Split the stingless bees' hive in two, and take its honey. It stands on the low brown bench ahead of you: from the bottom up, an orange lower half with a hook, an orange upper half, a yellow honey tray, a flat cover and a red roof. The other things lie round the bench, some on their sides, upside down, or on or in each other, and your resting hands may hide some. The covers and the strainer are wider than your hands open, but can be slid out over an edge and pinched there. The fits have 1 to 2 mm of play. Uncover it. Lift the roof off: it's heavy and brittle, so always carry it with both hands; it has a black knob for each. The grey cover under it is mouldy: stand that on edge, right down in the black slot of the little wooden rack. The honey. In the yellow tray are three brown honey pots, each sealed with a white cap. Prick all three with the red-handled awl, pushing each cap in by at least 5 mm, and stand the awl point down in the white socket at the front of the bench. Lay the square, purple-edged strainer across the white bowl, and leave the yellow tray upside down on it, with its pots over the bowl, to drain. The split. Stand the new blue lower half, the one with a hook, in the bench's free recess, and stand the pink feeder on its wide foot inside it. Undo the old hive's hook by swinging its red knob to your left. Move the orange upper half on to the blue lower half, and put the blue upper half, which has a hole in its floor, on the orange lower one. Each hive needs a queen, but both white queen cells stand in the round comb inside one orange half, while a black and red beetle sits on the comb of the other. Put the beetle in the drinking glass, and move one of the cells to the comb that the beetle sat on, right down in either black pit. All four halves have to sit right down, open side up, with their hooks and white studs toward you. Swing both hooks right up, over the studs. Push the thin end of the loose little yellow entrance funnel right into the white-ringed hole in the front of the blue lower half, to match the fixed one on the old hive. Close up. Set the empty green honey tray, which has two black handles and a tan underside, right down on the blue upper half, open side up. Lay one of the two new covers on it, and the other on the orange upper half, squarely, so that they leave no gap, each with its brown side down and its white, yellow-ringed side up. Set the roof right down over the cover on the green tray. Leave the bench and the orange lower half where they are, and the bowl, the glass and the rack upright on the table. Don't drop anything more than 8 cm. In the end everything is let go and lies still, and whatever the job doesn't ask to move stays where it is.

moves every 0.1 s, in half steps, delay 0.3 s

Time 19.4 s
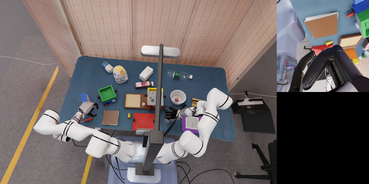C560 R551789382431499573501600501030e604684344 L429786372567574500515486598036e400689320

R492500510498500502500
R487500519
R483498517
R490500508
R492500506
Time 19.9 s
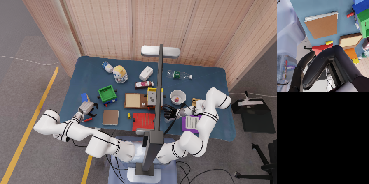C560 R550789384432499573500600501030e603684345 L429786372567574500515486598036e400689320

R492500506
R490500508
R490500508
R492500508500500500500
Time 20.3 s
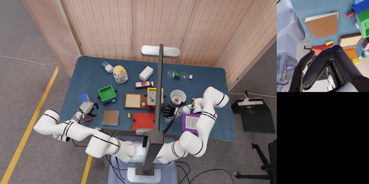C560 R548789386431499573500600501030e600684347 L429786372567574500515486598036e400689320

R492500508
R494500506
R496500502500500500472
R500502500500500500472
